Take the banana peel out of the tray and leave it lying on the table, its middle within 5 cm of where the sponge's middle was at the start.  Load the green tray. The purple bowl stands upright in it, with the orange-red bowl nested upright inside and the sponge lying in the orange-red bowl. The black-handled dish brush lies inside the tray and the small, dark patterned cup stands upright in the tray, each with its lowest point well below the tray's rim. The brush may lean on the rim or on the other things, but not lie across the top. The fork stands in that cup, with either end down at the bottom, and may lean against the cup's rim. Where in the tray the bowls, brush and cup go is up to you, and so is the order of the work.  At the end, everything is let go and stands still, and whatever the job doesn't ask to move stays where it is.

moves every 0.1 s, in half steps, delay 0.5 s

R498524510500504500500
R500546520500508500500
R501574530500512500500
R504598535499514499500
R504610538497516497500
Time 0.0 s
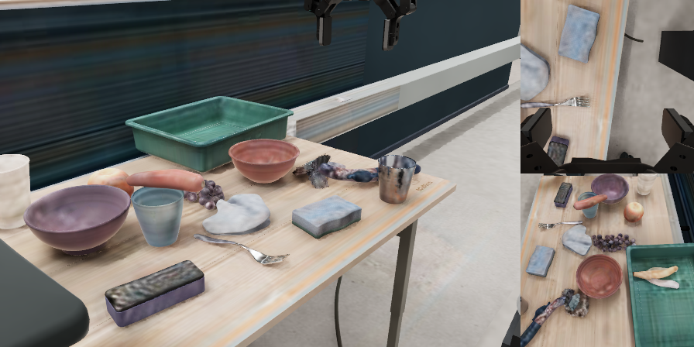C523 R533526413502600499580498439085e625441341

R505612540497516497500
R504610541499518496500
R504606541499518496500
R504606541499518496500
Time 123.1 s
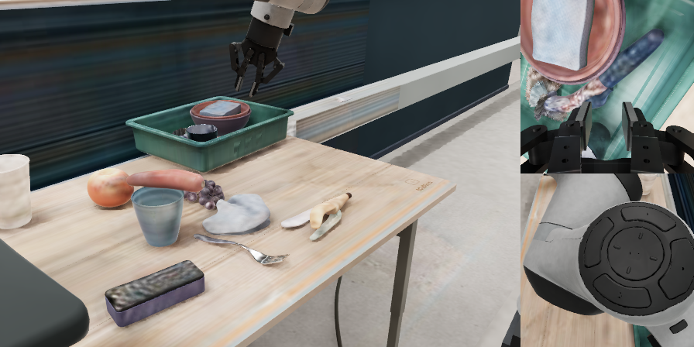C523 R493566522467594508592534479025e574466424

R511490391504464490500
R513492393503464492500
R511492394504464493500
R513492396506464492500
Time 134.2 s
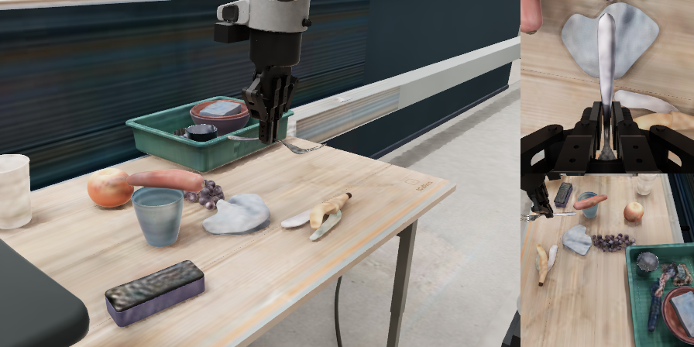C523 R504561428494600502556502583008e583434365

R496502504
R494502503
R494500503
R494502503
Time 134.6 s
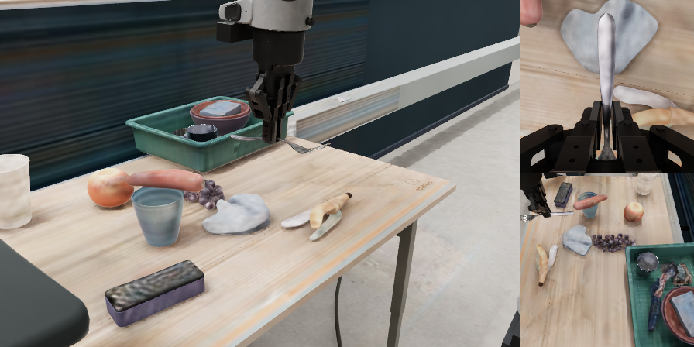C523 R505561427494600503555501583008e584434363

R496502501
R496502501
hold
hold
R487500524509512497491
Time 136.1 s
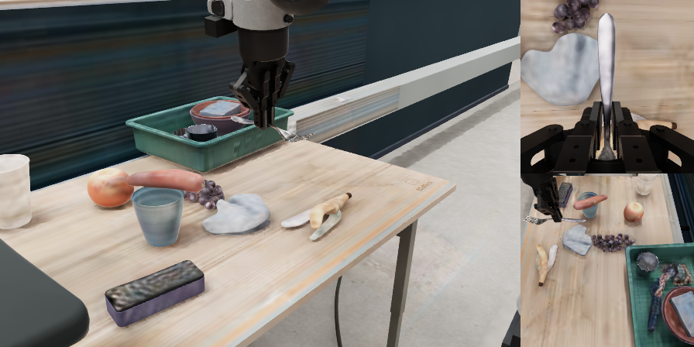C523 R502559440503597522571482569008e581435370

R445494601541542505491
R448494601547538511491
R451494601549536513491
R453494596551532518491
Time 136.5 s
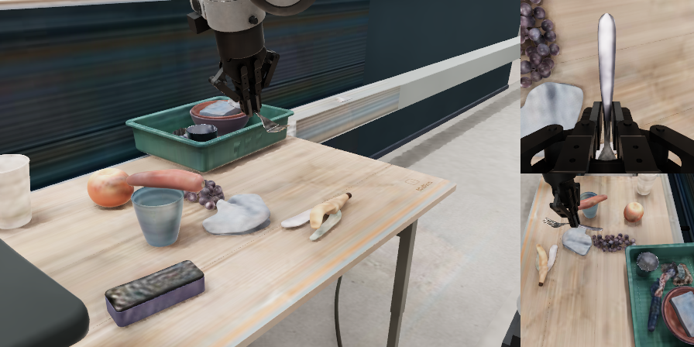C523 R496557454514593535582470548008e578438384

R455492594551530520491
R455490591551526523491
R455488591552526525491
R455486591553524526491
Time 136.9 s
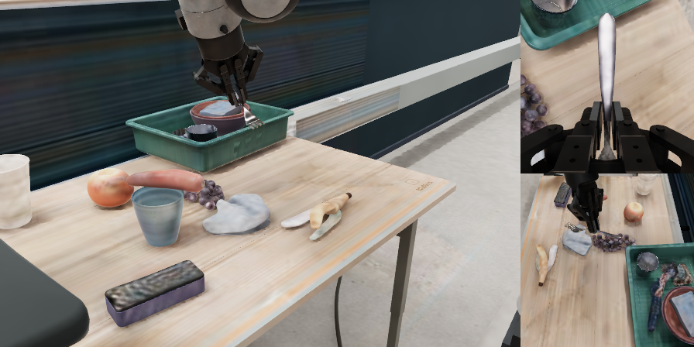C523 R490556468519586548590466525008e572443394

R455486591555524528491
R452486591555524528491
R451486593555522528491
R445486598551520526491
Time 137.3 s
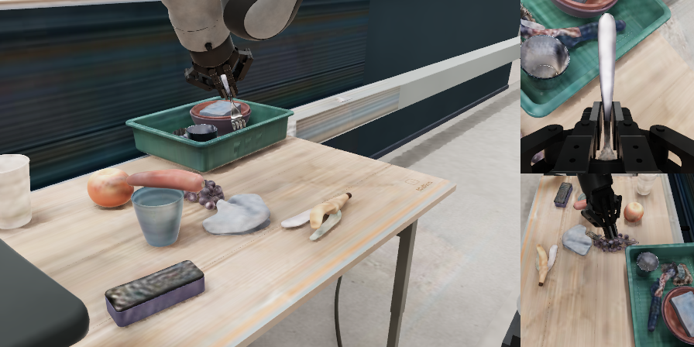C523 R486556480518575564596472506008e567448399

R442488604545518523491
R441488608541516522491
R445508598532510516491
R451528584522506512491
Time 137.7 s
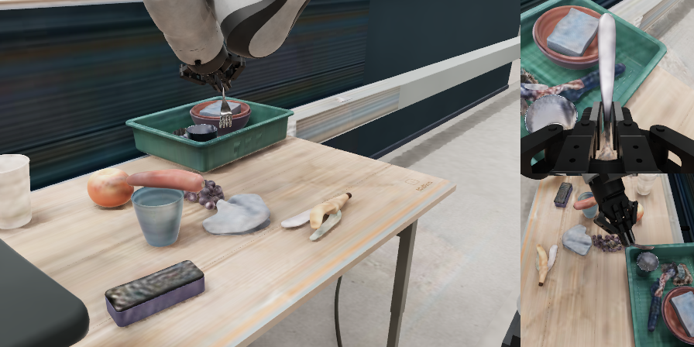C523 R482555491518560578598484490008e562453403

R461556557517504509491
R468566536514504506491
R473564524514502506491
R476542518515502504491
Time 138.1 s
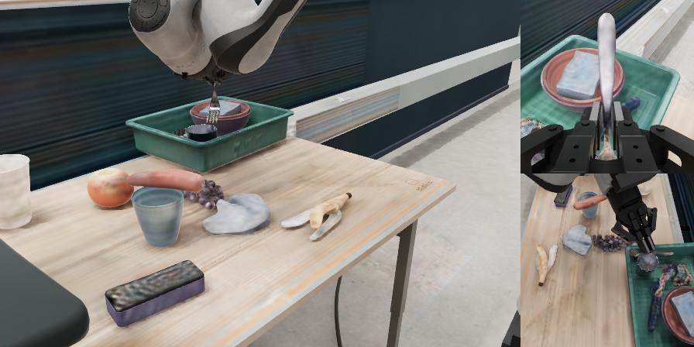C523 R477555503519548586598496480008e556460408

R477528517515500504491e465538498
R479516515517500506491
R479510515517500506491
R477510514514500506491
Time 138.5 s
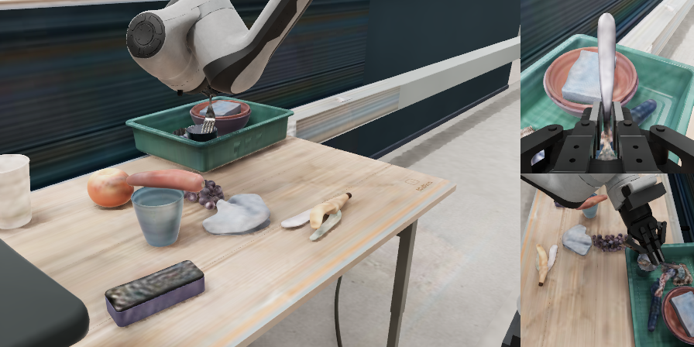C523 R474565510520546586598498478008e551469413

R477508514513500507491
R479508515513500507491
R480506517513500507491
R479502515514498506491
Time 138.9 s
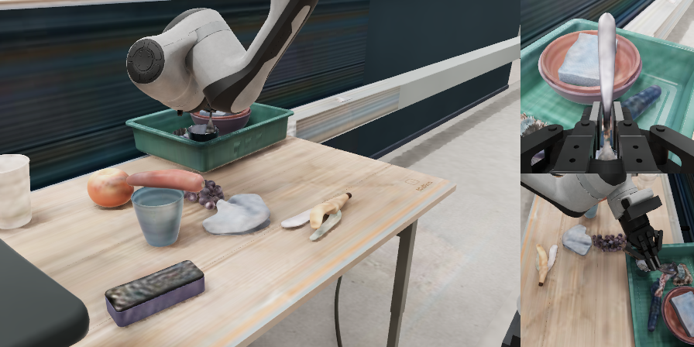C523 R474573510521545587597497478008e548474414

R479502515514498506491
R477502514514498506491
R479498515514498506491
R479492515514498506491
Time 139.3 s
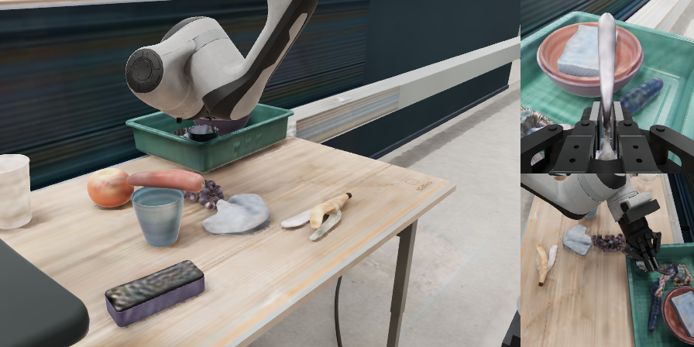C523 R474576510521546586597498477008e546476414

R479488515514498506491
R480486517514500506491
R480486517514500506491
R480486517514500506491
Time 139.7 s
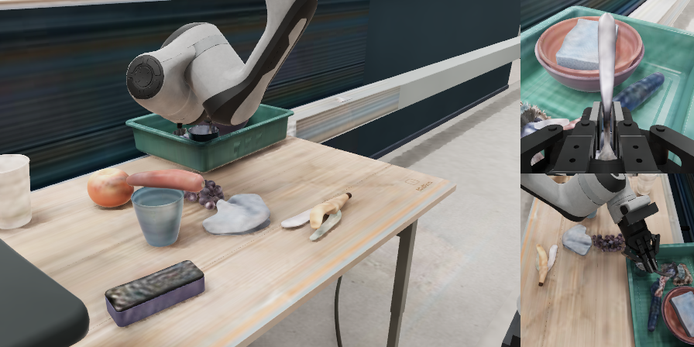C523 R474579509521546586597497477008e546477414

R483490514511500506491
R489494508508500503491
R496496504
hold
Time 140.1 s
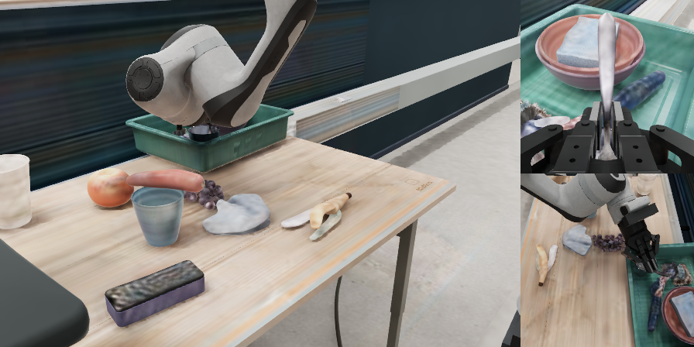C523 R473579509521545587597498478008e545478414

hold
hold
hold
hold
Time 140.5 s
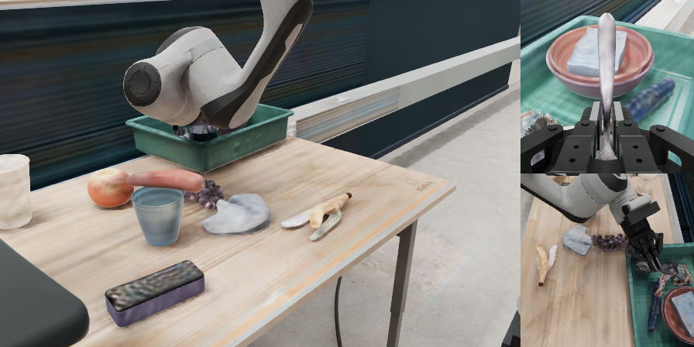C523 R471578511519541589598501478008e544479414

hold
R501498499500500500517
R501498499500500500517
R501498499500500500517
R501500499500500500506
hold
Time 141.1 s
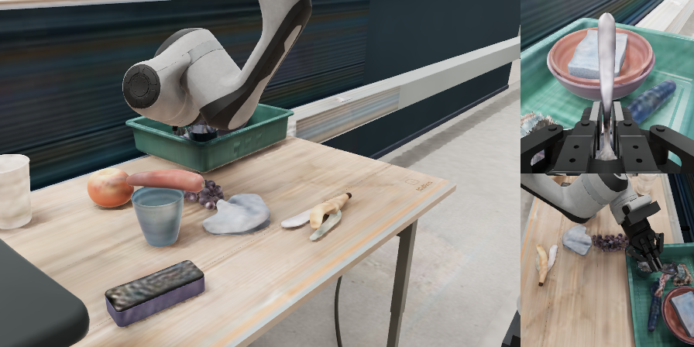C523 R471578511520540589598502478008e543480414

hold
hold
hold
hold
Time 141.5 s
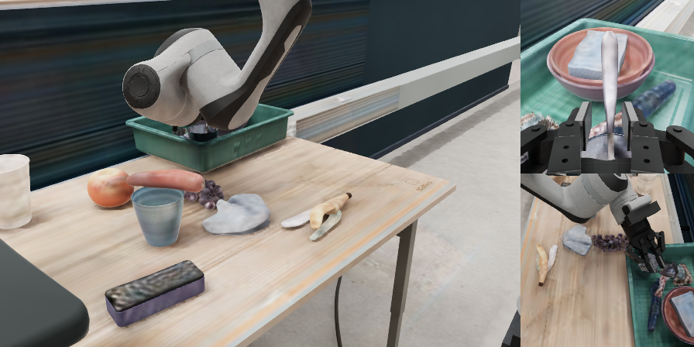C523 R471577512520540589598501478025e543480414

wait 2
R496490476
R492478452
R488462428
R490446409
R501424407497500500509
R517408411496502499509
R529410427494504500524
R536418440493504498516
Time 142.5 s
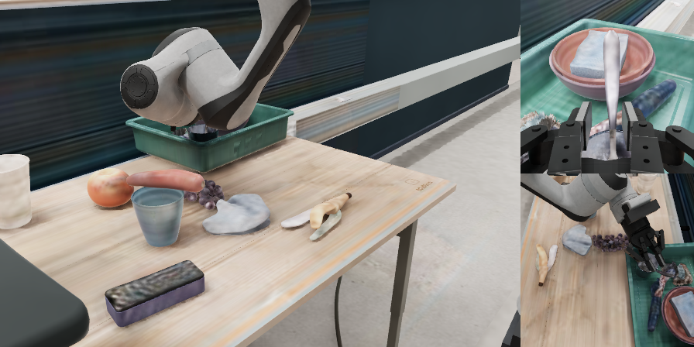C523 R469577509519540590598502478025e543479413

R539426445494504497535
R537434447493502496523
R535442450492502494533
R532448452492502494521
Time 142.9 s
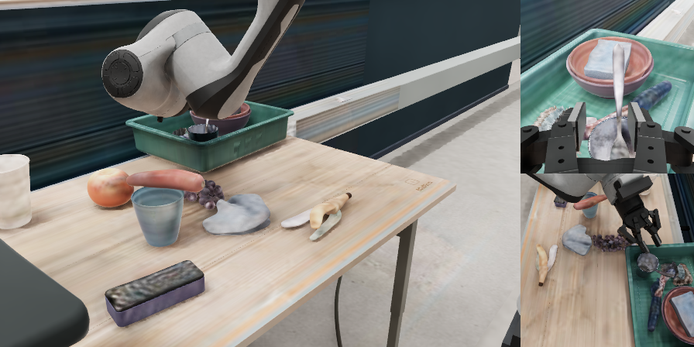C523 R466566498518539591598503480035e544471408

R526466464492502494514
R523484475492502494500
R521498482490502493500
R519508488490502493500
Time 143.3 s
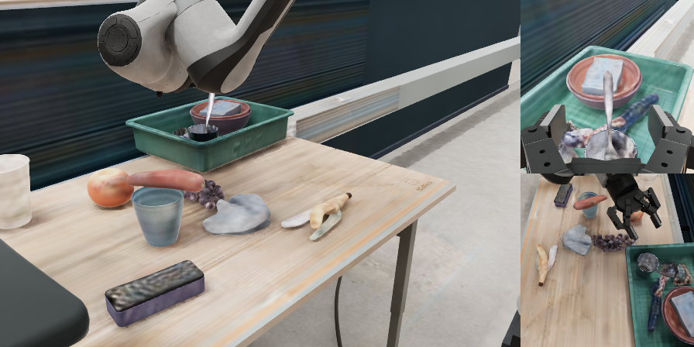C523 R468554492518538591598505479068e549462402

R516508487490502493500
R514506489490502493500
R511502492493502496500
R509498494
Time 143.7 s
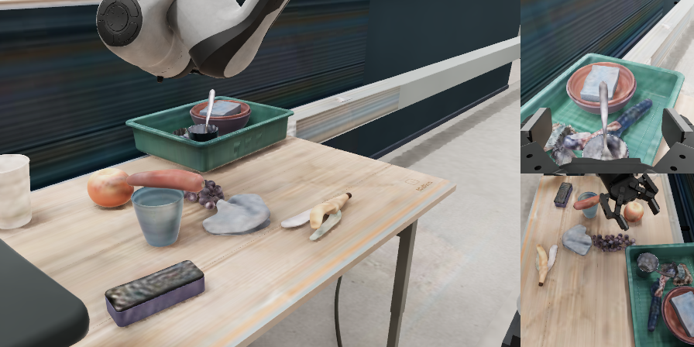C523 R470548489517538591598506479085e552457399

R506498497
R503498497
hold
hold
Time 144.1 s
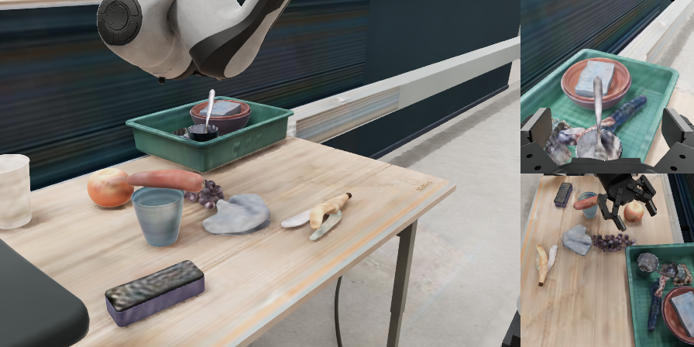C523 R471549488519540590598503478085e552456399

hold
hold
hold
hold
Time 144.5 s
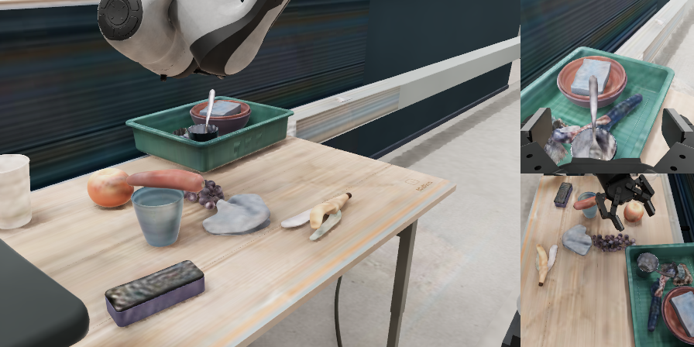C523 R472548487520541589597502478085e553456398

hold
hold
hold
hold
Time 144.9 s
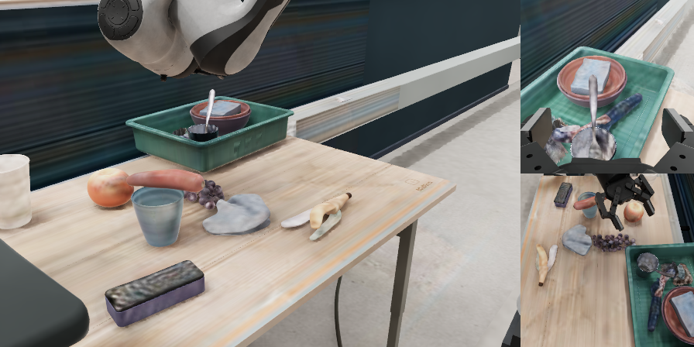C523 R472548487520541589597502478085e553455398

hold
hold
hold
hold
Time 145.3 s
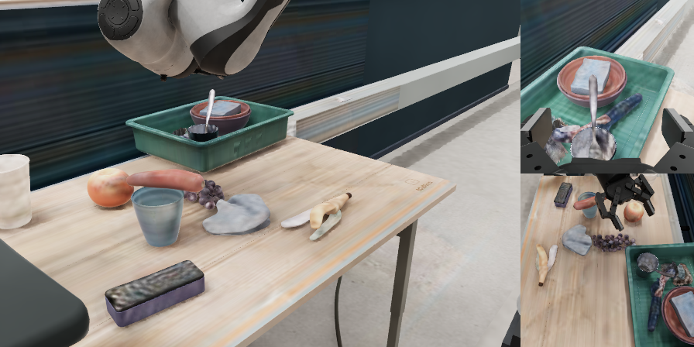C523 R472548487520541589597502478085e553455398

hold
hold
hold
hold
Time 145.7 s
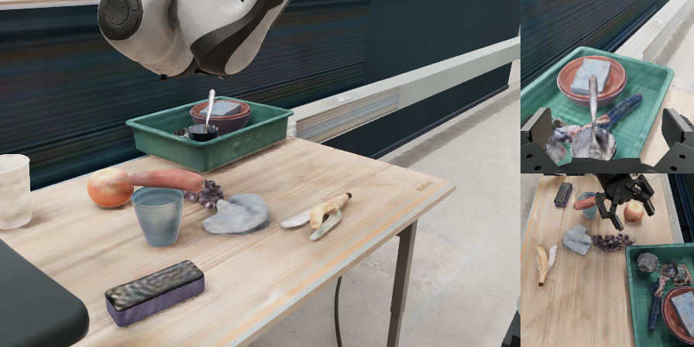C523 R472548487520541589597502478085e553455398

done
